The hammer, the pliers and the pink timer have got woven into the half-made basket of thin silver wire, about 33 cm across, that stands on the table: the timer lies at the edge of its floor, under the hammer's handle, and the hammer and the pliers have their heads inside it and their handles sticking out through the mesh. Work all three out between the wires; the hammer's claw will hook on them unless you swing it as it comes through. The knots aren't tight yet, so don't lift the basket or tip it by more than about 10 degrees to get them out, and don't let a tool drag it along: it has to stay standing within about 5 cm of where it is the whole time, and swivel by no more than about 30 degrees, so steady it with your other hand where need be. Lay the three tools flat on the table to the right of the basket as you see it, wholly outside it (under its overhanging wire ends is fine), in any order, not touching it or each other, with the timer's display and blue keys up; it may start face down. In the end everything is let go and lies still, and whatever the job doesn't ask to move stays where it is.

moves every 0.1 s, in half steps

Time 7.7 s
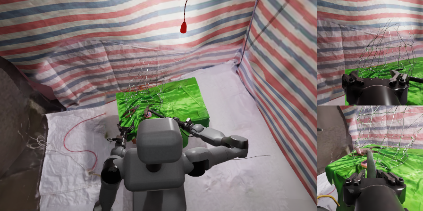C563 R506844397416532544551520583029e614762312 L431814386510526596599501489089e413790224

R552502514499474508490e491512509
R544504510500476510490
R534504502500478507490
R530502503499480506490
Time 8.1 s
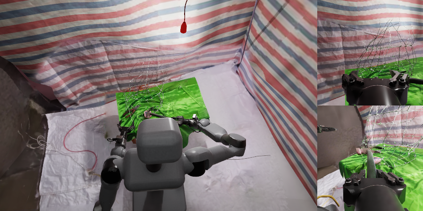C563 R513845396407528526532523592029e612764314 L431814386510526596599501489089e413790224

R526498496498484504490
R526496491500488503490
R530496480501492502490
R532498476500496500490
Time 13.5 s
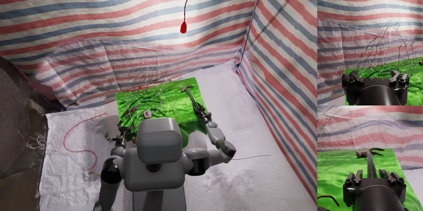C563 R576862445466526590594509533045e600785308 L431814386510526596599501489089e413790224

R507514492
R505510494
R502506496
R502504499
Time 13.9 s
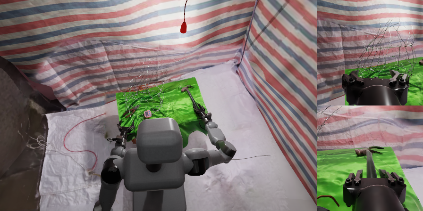C563 R577864444466528590594509532045e600784307 L431814386510526596599501489089e413790224

hold
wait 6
R499472491
R498446484
R467434472502498496500
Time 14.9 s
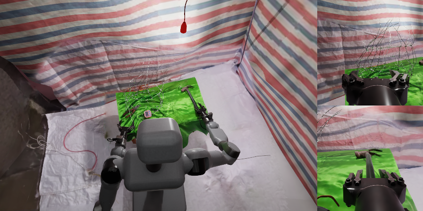C563 R578857442468529590595508531045e605780304 L431814386510526596599501489089e413790224

R431440463
R410466462499496498500
R415490468
R420498472
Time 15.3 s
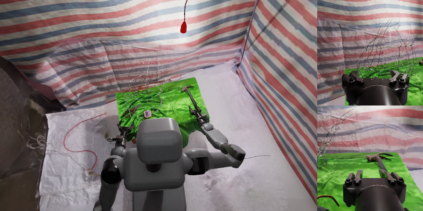C563 R564852436468529590595506532045e609776299 L431814386510526596599501489089e413790224

R443500480
R443500480498500501508
R439500478499502498508
R420500472497498500505e485522483
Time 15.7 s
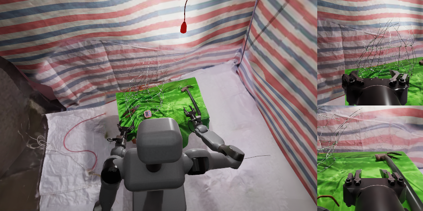C563 R552852432469531590595505531052e608778298 L431814386510526596599501489089e413790224

R443500480e488520484
R450496482
R443496480
R424500474500500500500
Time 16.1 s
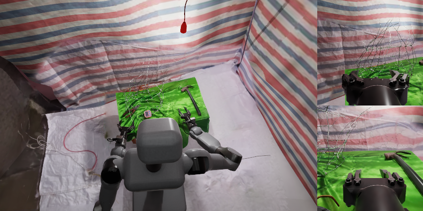C563 R540852428469531590595505531052e605781296 L431814386510526596599501489089e413790224

R446500480
R446500480498500501508
R440500479499502498508
R423500472497500500505
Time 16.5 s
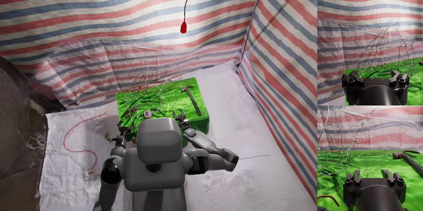C563 R529853424471533590595504530059e602786295 L431814386510526596599501489089e413790224

R447500479
R448500483
R440504479
R424506474499498498500
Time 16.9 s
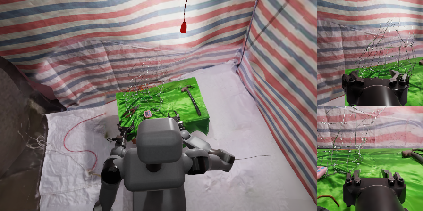C563 R517854420471534590595503530059e597790295 L431814386510526596599501489089e413790224

R450504482e473526490
R448502483500500500508e469528488
R444504481499502498508
R428506476497500500505
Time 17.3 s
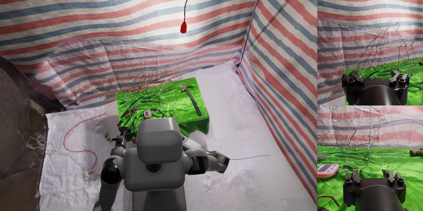C563 R506855416472535589596502529066e591796294 L431814386510526596599501489089e413790224

R450502482
R451502484
R443504482500502497500
R428508476
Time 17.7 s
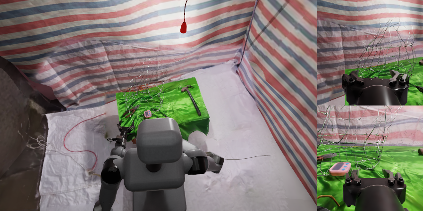C563 R494856412472536589596501529066e584801294 L431814386510526596599501489089e413790224

R451504484
R455506486499500498508
R448506483498500497508
R441506481497500500505e453524490
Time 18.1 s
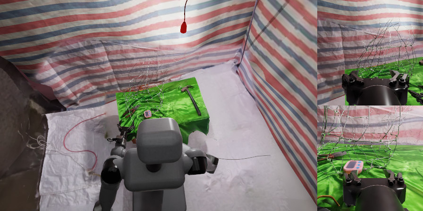C563 R483857408473537589596501529073e576805294 L431814386510526596599501489089e413790224

R455506486e459520488
R477506492
R482504493
R481504491
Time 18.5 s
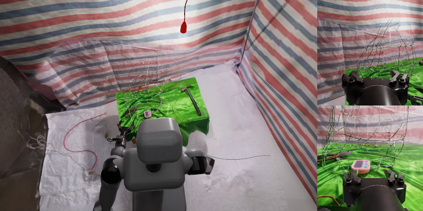C563 R477858407473537589596501529073e571807293 L431814386510526596599501489089e413790224

R476502490499500498500
R484504495
R485500496
R488502497
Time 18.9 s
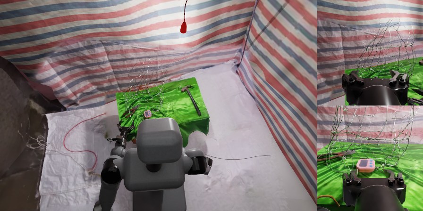C563 R473859405474538589596500528073e568808293 L431814386510526596599501489089e413790224

R486502495
R486500495
R490500497
R494500499
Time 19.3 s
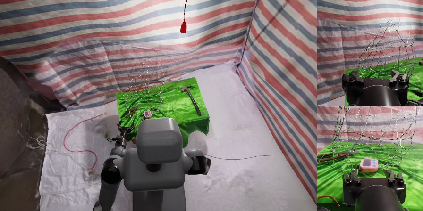C563 R471859404473538589596500529073e566809293 L431814386510526596599501489089e413790224

hold
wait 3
R491506519500504500500
R483514535502508499500
R483516545502508499500
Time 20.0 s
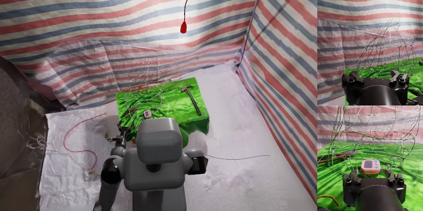C563 R468860409476538590597500526073e561810295 L431814386510526596599501489089e413790224

R493520542
R498514534
R499512526
R496510522e495496531
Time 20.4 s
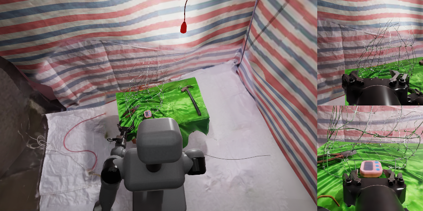C563 R467863415478538590597500524073e556811300 L431814386510526596599501489089e413790224

R498508521e499494533
R499506518
R501506509500500500460
R500502500498500501460
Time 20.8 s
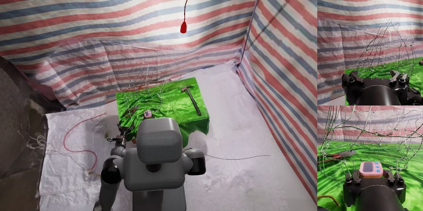C563 R466864418478538590597499524063e556810304 L431814386510526596599501489089e413790224

R500500500498500501460
R500500500500500500460
R500500500500500500460
R502494499
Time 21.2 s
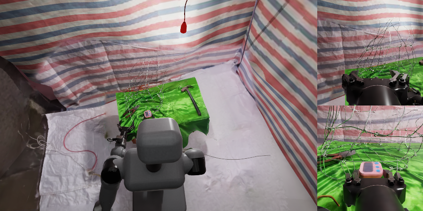C563 R466864418478538590597499524063e556810304 L431814386510526596599501489089e413790224

R502488496
R502486496
R502486496e514494512
R503490498e512494513
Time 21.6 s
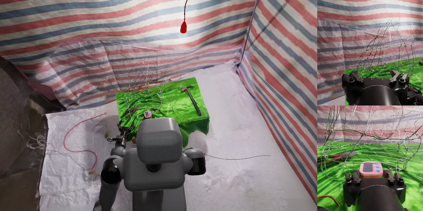C563 R467862417478539590597499524063e558810304 L431814386510526596599501489089e413790224

R500492503
hold
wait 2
R505492479498498501490
R511488460497494502490
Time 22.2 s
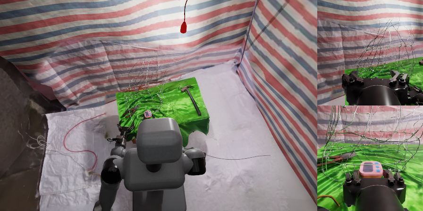C563 R467861415477539589597500525063e560809304 L431814386510526596599501489089e413790224

R511488447494492502490
R510486446494492502490
R515484442494492505490
R522490439492494503490
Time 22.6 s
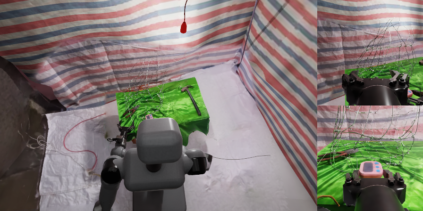C563 R471859404472543586595503530063e570807298 L431814386510526596599501489089e413790224

R542500452494498502490
R554508466495500504490
R558512478496502501490
R559502496500504500490
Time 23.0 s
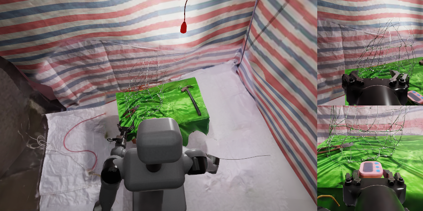C563 R482861397471545585595504530063e580803293 L431814386510526596599501489089e413790224

R564496510
R575498517504504499490
R548498512e520488483
R542498514503502500490e517490483
